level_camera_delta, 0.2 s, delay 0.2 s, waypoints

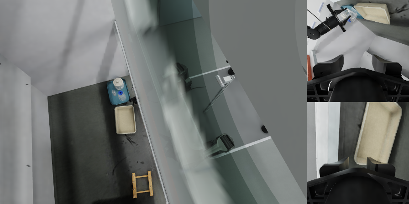R -132 1227 503, -42 88 -24, -81 -48 -35, 38. L 29 1077 202, -74 20 65, -51 47 -72, 66. Camera 1325, 0 92 39, 100 0 0

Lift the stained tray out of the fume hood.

R491527473483513489499 L500500500500500501499
